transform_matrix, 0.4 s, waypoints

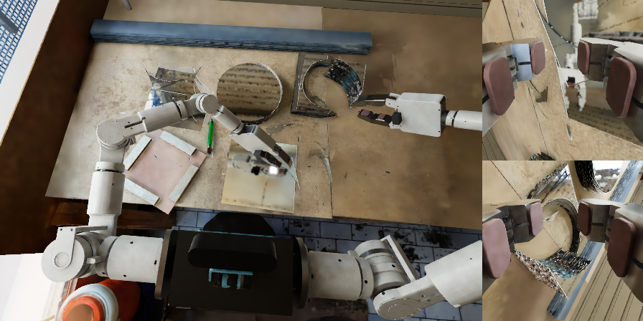R 623 -458 198, 44 63 -64, 40 50 77, 51. L 405 -181 36, -24 -71 -67, 25 62 -74, 51. Camera 68 -9 1088, 31 2 -95, 8 -100 1
right matrix: -0.805 0.395 0.442 0.623 0.593 0.503 0.629 -0.458 0.026 0.768 -0.639 0.198; gripper: 0.051
left matrix: -0.940 0.246 -0.236 0.405 0.340 0.621 -0.706 -0.181 -0.027 -0.744 -0.668 0.036; gripper: 0.051

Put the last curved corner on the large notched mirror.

right matrix: -0.806 0.391 0.445 0.623 0.592 0.503 0.630 -0.458 0.022 0.771 -0.637 0.198; gripper: 0.050
left matrix: -0.919 0.283 -0.275 0.389 0.393 0.606 -0.692 -0.165 -0.029 -0.744 -0.668 0.036
